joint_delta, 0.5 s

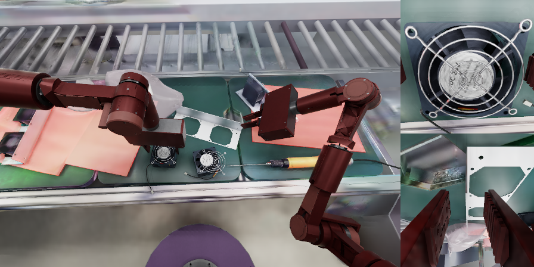R joints 153 -96 -75 -96 30 118 116, 582 -163 72, 21 61 -76, -94 33 0, 25. L joints -32 73 11 -107 -90 80 -86, 490 123 48, 0 0 -100, -6 -100 0, 92. Base. Head 0 62. Camera 258 1 584, 48 0 -88, 0 -100 0

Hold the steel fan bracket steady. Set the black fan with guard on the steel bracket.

R487508488513508473499499 L518500494503516504500499 B500500500 E500500
